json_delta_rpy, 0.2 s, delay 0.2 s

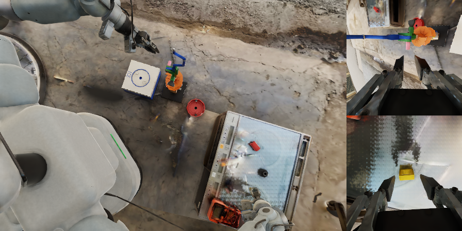R 498 -611 220, 23 -6 -97, 32 95 2, 54. L 460 221 457, 37 -56 -75, -50 56 -66, 22. Camera 319 -126 1253, 6 9 -99, 83 -56 0

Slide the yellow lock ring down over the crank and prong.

{"right": {"position": {"x": 1.6, "y": -0.1, "z": -5.0}, "grip": 0.53}}
